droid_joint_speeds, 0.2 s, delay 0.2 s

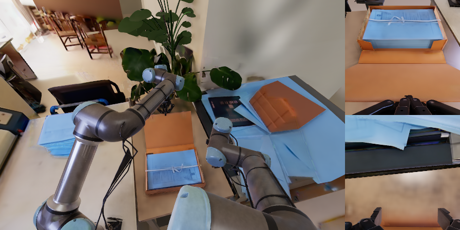R joints 68 -101 140 -129 -90 -117, 347 -274 75, 0 0 -100, -100 -10 0, 88. L joints 60 -39 44 -66 -109 -29, 617 -21 131, -57 -6 -82, -9 100 -1, 0. Camera -54 -67 898, 67 0 -74, -2 -100 -2

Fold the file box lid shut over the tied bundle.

[0.00, 0.00, 0.00, 0.00, 0.00, 0.00, 0.00, 0.00, -0.02, 0.02, 0.00, 0.00, 0.00, 1.00]
